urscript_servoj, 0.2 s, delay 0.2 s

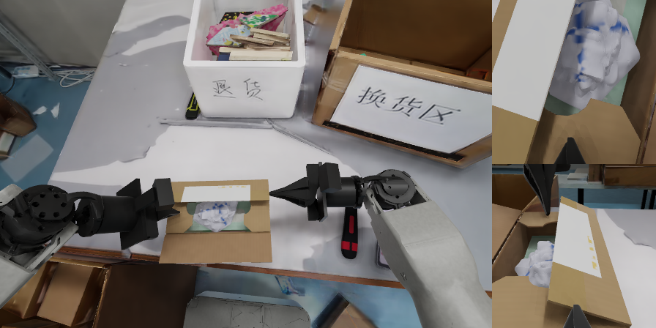R joints -5 -27 21 87 -22 7 76, 465 -53 152, -8 99 -9, 100 8 0, 0. L joints -3 47 -24 -120 -1 47 50, 409 145 151, 21 -51 -83, -93 -37 -1, 0. Camera 337 -30 615, 37 8 -92, 10 -99 -5
servoj([-0.0817, -0.4669, 0.3676, 1.5162, -0.3799, 0.1138, 1.3351]) # right
rq_move(255) # right
servoj([-0.0601, 0.8139, -0.4109, -2.1006, -0.0196, 0.8216, 0.8784]) # left
rq_move(255) # left

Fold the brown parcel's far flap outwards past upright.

servoj([-0.1069, -0.4666, 0.3681, 1.5246, -0.3963, 0.0842, 1.3466]) # right
servoj([-0.0583, 0.8121, -0.4223, -2.0952, -0.0299, 0.8271, 0.8735]) # left
rq_move(254) # left
